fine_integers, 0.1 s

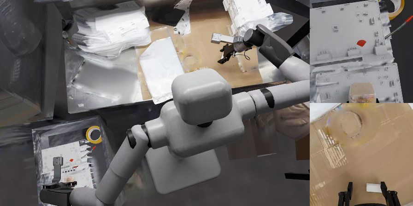R 337 -308 67, 17 28 -95, 84 -54 0, 57. L -51 668 -137, 9 -1 -100, -19 -98 -1, 48. Camera -113 200 1357, 23 -7 -97, -30 -95 0
33663,-30752,6701,-25881,-14131,-4282,5697,-5075,66802,-13747,31237,-2964,1378,4777

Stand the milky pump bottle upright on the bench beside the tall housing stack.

32294,-24347,7216,-23960,-15220,-5662,5826,-3740,63828,-9149,31176,-2471,4850,348
